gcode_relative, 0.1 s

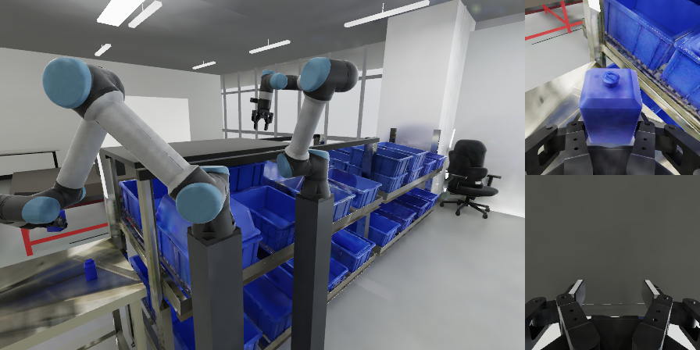R 348 -242 636, 12 10 -99, -7 -99 -10, 65. L 450 709 302, 63 -50 -59, -62 -79 1, 44. Camera -719 729 702, 72 -66 -23, -68 -74 0

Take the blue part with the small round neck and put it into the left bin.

T1 G91 G1 X1.5 Y5.0 Z3.2 A0.1 B-1.1 C3.1 S65.0
T2 G91 G1 X-1.4 Y-2.5 Z27.9 A0.2 B0.0 C-1.9 S4.1
